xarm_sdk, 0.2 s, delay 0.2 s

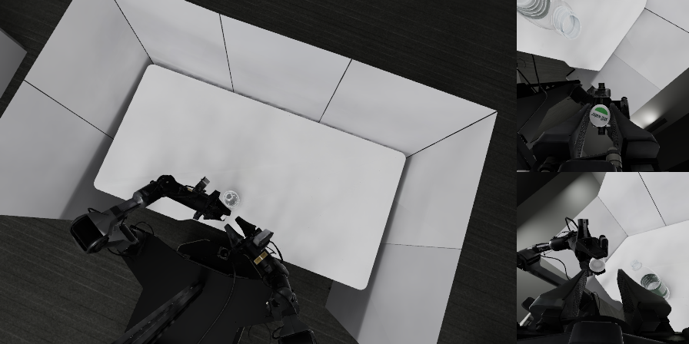R 192 -45 259, 45 89 -4, 63 -35 -69, 51. L 210 -2 266, -6 -92 -38, 60 -33 73, 30. Camera 193 -133 1446, 16 7 -98, 37 -93 0
right.set_servo_cartesian([191.9, -45.5, 259.0, -93.3, -46.4, -24.5])
right.set_gripper_position(435)
left.set_servo_cartesian([210.0, -2.0, 265.7, 117.4, 35.1, 13.1])
left.set_gripper_position(255)

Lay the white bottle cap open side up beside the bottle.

right.set_servo_cartesian([191.7, -45.3, 263.8, -91.7, -46.7, -25.4])
right.set_gripper_position(431)
left.set_servo_cartesian([217.0, -1.2, 262.6, 117.2, 35.6, 14.1])
left.set_gripper_position(168)
